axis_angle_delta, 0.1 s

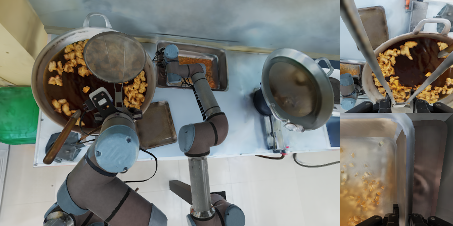R 896 -86 35, 20 -14 -97, 4 99 -14, 14. L 459 212 564, 48 2 -88, -8 100 -2, 29. Camera 303 194 1183, 22 -23 -95, -5 -97 23

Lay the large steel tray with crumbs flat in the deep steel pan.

right position: -0.1 0.1 -0.4; rotation: 0.84 0.54 0.00 0.6; gripper: 3.5
left position: 0.0 0.0 0.0; rotation: 0.40 0.89 0.22 0.1; gripper: 0.0
